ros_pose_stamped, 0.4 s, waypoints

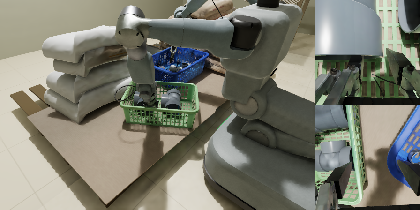R 531 -136 258, -1 28 -96, 52 -82 -24, 71. L 444 157 49, 29 -43 -86, -83 -56 0, 33. Camera -207 848 756, 54 -61 -58, -75 -66 0
right_pose: {position: {x: 0.5314, y: -0.1358, z: 0.2579}, orientation: {x: -0.953, y: -0.267, z: -0.035, w: 0.138}}
right_gripper: {position: 0.0712}
left_pose: {position: {x: 0.4439, y: 0.1567, z: 0.0493}, orientation: {x: 0.851, y: -0.453, z: 0.235, w: 0.126}}
left_gripper: {position: 0.0326}

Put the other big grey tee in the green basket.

right_pose: {position: {x: 0.5313, y: -0.1359, z: 0.2578}, orientation: {x: -0.953, y: -0.267, z: -0.035, w: 0.137}}
right_gripper: {position: 0.0711}
left_pose: {position: {x: 0.4262, y: 0.1844, z: 0.1053}, orientation: {x: 0.851, y: -0.453, z: 0.236, w: 0.125}}
left_gripper: {position: 0.0376}
